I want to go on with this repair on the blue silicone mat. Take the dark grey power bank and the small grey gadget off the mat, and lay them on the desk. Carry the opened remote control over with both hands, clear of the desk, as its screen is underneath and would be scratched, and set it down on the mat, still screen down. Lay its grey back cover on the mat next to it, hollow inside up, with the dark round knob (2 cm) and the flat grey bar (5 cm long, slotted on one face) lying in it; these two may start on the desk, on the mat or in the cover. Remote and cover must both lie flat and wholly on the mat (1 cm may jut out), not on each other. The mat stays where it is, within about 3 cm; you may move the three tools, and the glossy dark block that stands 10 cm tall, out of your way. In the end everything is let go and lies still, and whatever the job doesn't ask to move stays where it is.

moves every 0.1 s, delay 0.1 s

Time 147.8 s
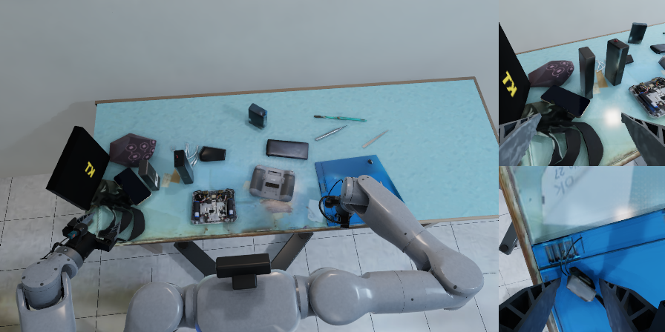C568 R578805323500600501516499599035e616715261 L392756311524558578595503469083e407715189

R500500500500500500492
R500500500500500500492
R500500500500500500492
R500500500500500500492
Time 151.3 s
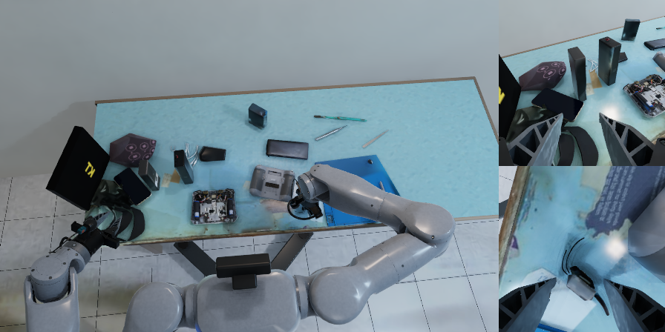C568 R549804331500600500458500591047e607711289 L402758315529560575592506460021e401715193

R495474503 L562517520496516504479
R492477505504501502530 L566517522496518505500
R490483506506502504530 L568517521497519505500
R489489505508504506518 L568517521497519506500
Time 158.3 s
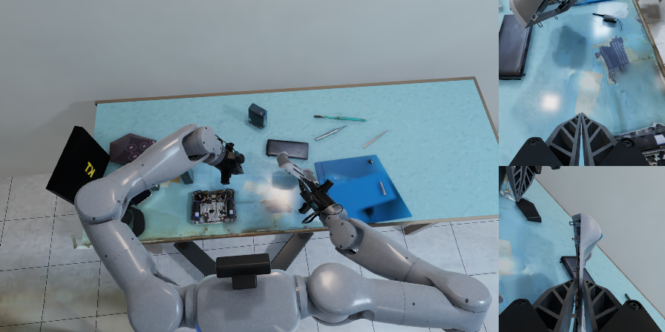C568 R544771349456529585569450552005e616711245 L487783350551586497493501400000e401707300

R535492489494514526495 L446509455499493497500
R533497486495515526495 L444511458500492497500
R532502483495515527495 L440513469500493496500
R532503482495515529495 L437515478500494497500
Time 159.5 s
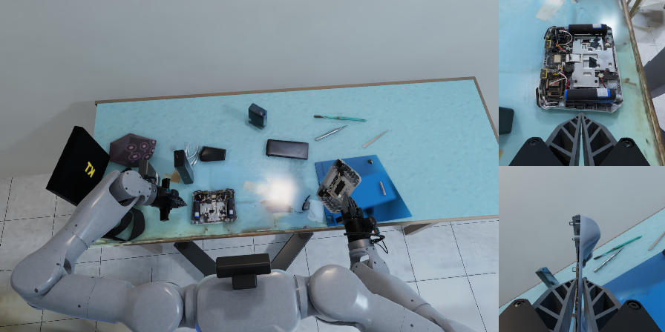C568 R580773333493504600577564503005e608714221 L443794331556583503506500400000e378712263

R520517485504517526495e478537471
R520521484505519527495e468544464
R523525484506521530495
R523528485507521531495
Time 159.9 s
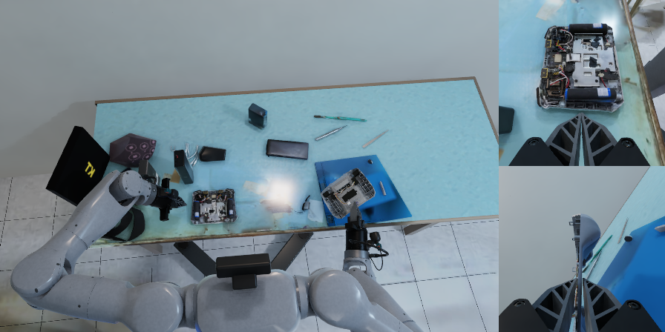C568 R588782327517503599545589490005e599728211 L442794331556583503506500400000e378712263

R522528486507520528495
R520526487508519526495e458537482
R515519490507514520495e465529487
R512514493506510514495
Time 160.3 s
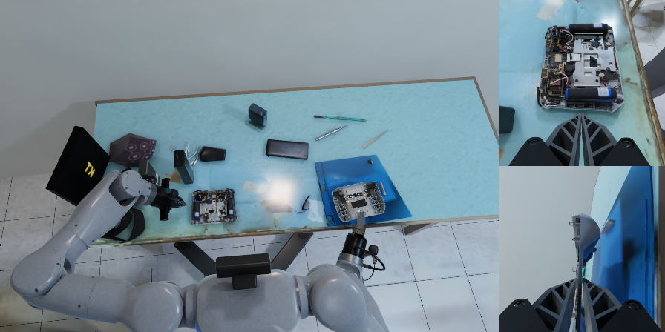C568 R597793322539506592507599491005e587741203 L442794331556583503506500400000e378712263

R507506497503505507495
R502501499501502502495
hold
hold
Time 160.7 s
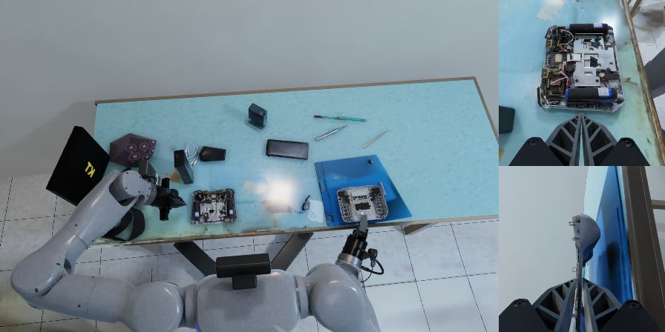C568 R598794321543507590500600493005e582745202 L442794331556583503506500400000e378712263

hold
R495502500
R491505499502501500495
R491508499
R494508499
R497506500501500500495
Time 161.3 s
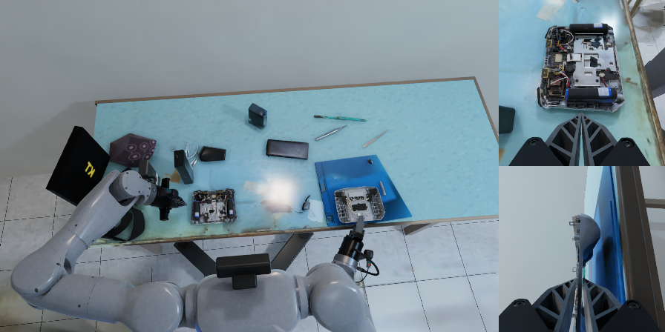C568 R596797321543505590500600494005e580747202 L442794331556583503506500400000e378712263

R499505500
R499503500
hold
hold
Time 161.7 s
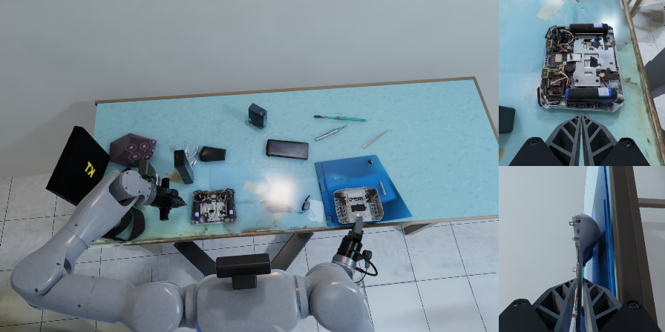C568 R595798321543505590500600495005e580748202 L442794331556583504506500400000e378712263

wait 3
R500499500498500500514
R500499499495500499509
R500498500494500499512
R500499501494500500505
R499499498496500500500
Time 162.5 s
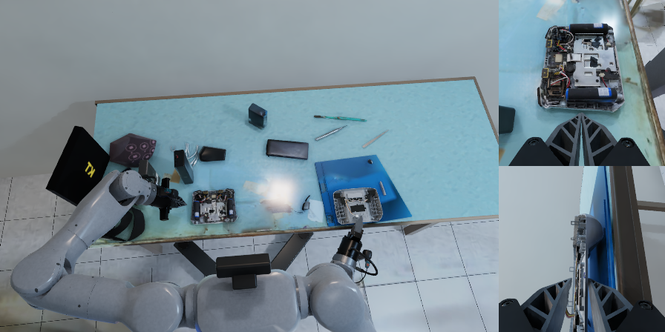C568 R595798321544511589500599488018e581746202 L442794331556583504506500400000e378712263

R499500494
R498502488
R497503484
R496503482
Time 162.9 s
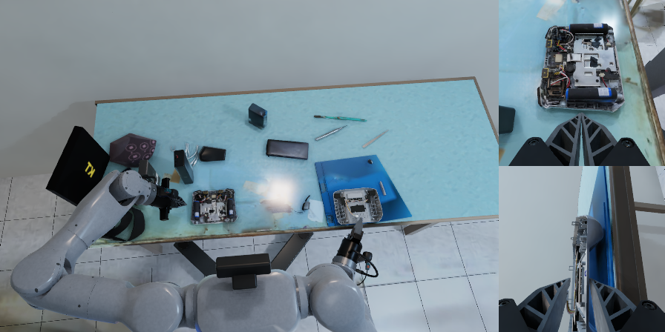C568 R594798317544511589501599487019e582742200 L442794331556583504506500400000e378712263

R496502481497500500500
R501496485494495496509
R507490490492490492509
R515482493488482486505
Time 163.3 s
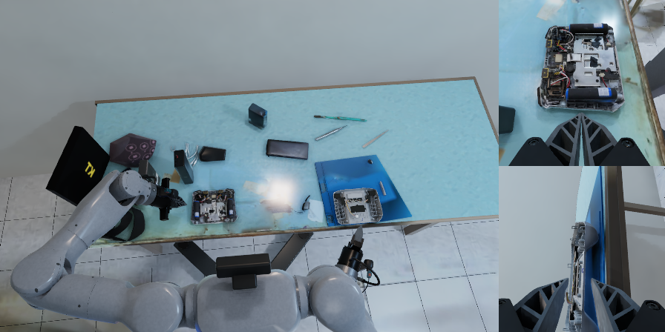C568 R595796312539514591507598482027e584732199 L442794331556583504506500400000e378712263

R519476494486477482500
R522478500485476481500e528437514
R523483506486478482500
R524489513487480483500
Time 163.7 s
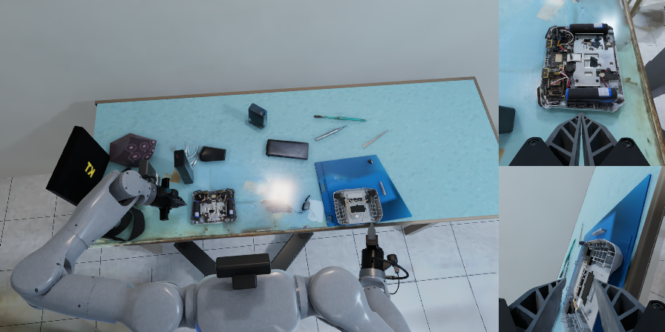C568 R603787313513524596539588473027e595712203 L442794331556583504506500400000e378712263

R522495518486482484500
R520499523485482483500
R519500525485481483500
R519502526484480483500
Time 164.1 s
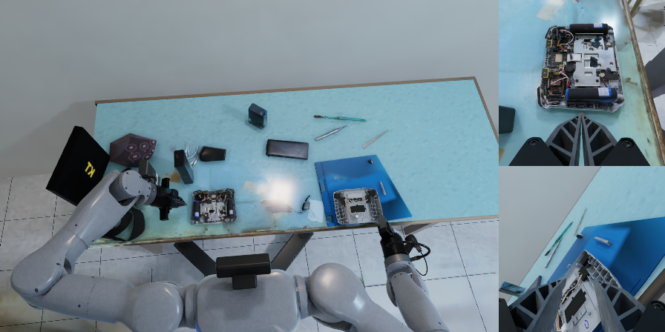C568 R611786321495542591566570471027e602701213 L442794331556583504506500400000e378712263

R521504526484479482500
R522506525485479483500
R524507525486480484500
R523508526487482485500
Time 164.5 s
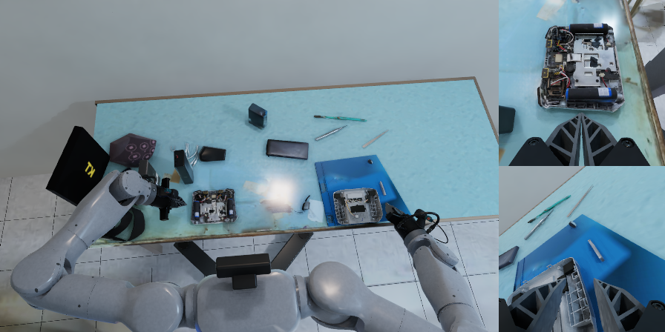C568 R619789330483563576588545482027e609699226 L442794331556583504506500400000e378712263

R521509527487483486500
R515512529486483485500
R509514531485484484500
R496514530484482483500
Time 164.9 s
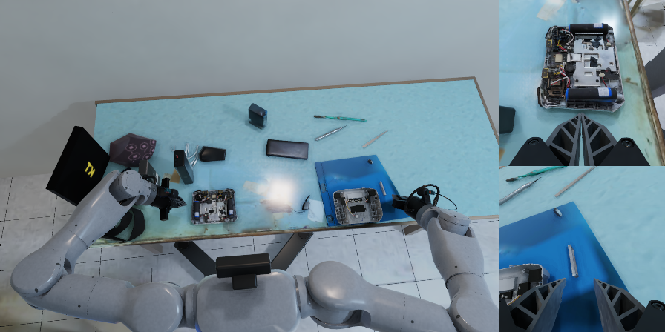C568 R627794340485581556598520498027e614702240 L442794331556583504506500400000e378712263

R487513529483479482500
R483509523486481487500
R481506519489484492500
R489504510494492496500
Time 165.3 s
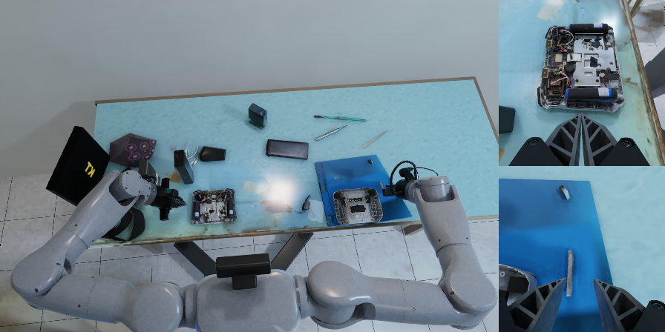C568 R623798347492594534598500522027e616707252 L442794331556583504506500400000e378712263

R493501507
hold
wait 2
R498504500501503500500
R497508498501506500500
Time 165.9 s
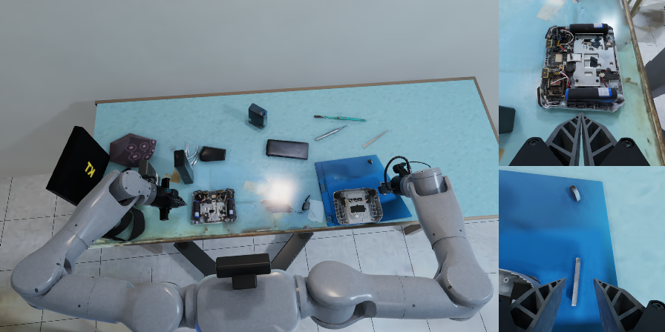C568 R621798349492594534598500521027e617709255 L442794331556583504506500400000e378712263

R497512496499504500500
R498512497499502500500
R498510499
R499508499
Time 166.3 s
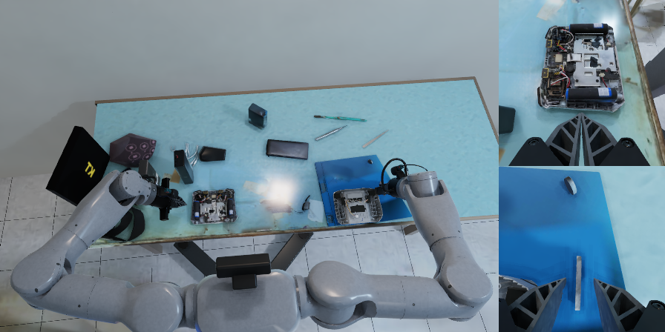C568 R620802348494594534599500517027e617709255 L442794331556583504506500400000e378712263

R500505500500500500494
R500502500500500500494
R499501500500500500488
R499501500500500500488
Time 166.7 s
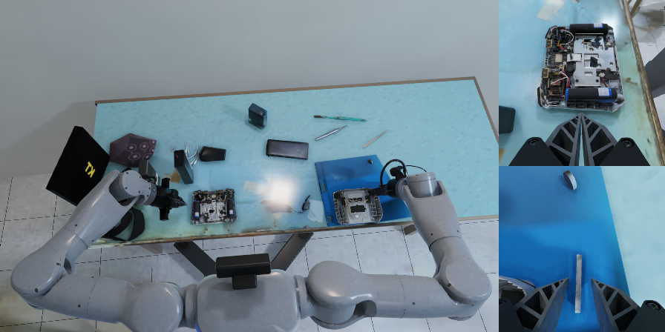C568 R620803348494594534599500517018e617710256 L442794331556583504506500400000e378712263

R499501500500500500490
R499501500500500500492
R499501500500500500494
R499501500500500500495
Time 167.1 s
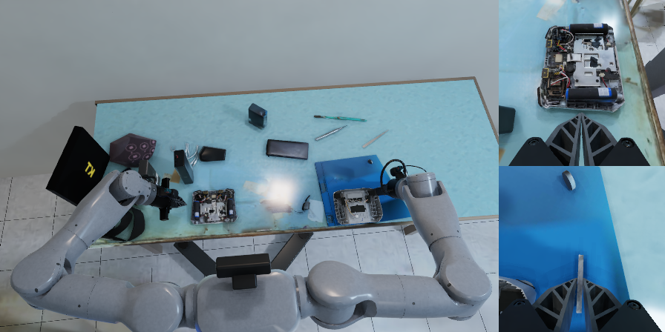C568 R621803348495594534599500517004e617710256 L442794331556583504506500400000e378712263

hold
hold
hold
R498501500500500501504
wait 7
R499498499
R499495499
R500488500
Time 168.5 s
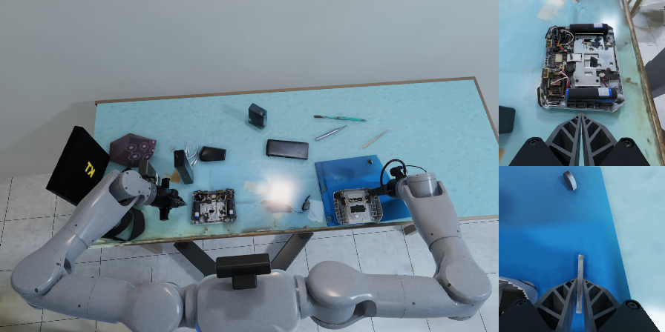C568 R620803348493594534599501517004e617709255 L442794331556583504506500400000e378712263

R502481501
R497476498501500502500
R492474494500500504500
R482477486499501513500
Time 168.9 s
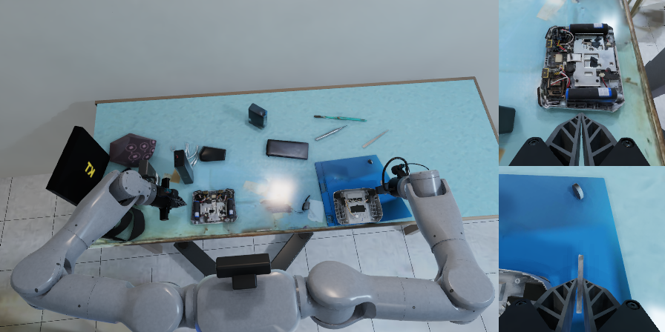C568 R618795346490594533598504517004e616708252 L442794331556583504506500400000e378712263

R472482480499502522500
R467491471497502525500
R463496467496502527500
R470503472496502523500
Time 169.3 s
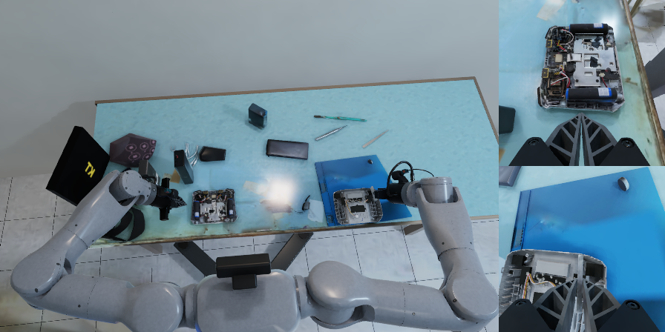C568 R602790336456585529590541515004e616705248 L442794331556583504506500400000e378712263

R481508480497502517500e500495503
R491513488498501509500e500497506
R496518492
R498514497
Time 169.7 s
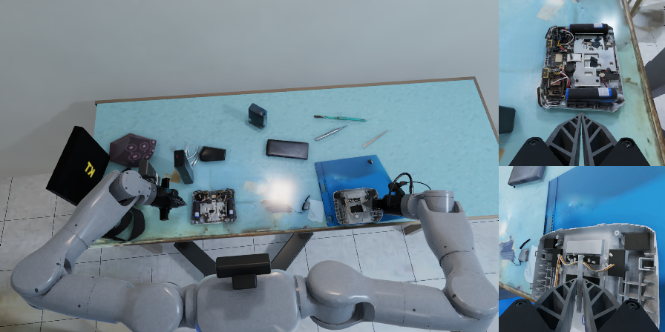C568 R596794330444579527583555512004e616704248 L442794331556583504506500400000e378712263

R499509499
R501504500
hold
hold
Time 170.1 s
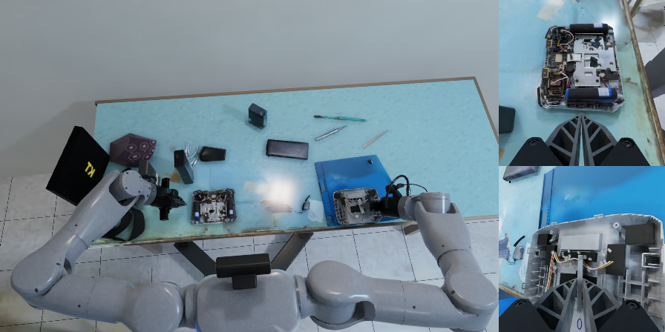C568 R596797330444579526583555512004e616705249 L442794331556583504506500400000e378712263

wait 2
R500499500500500499514
R499498500500500499508
R501495498
R505492498
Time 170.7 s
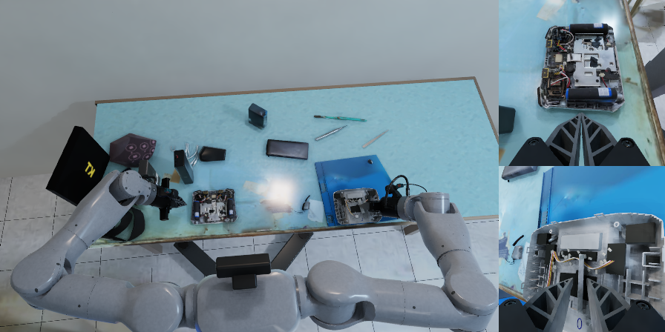C568 R596796329445579526583554512012e616704249 L442794331556583504506500400000e378712263

R507487498
R508483500
R509484508502496496516
R510488515503492492516
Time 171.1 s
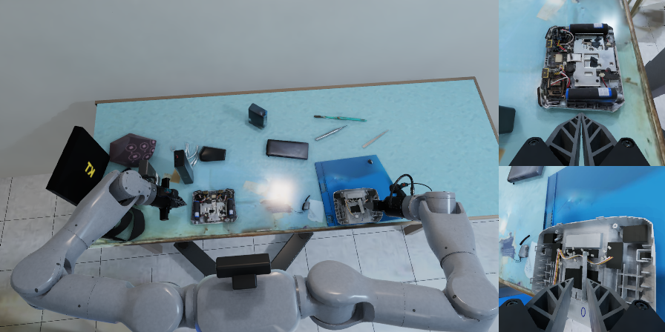C568 R599792329446580525584552514018e616704249 L442794331556583504506500400000e378712263

R512493535504485487510
R515497550504480484500
R511499560505478483500
R510502560505477482500
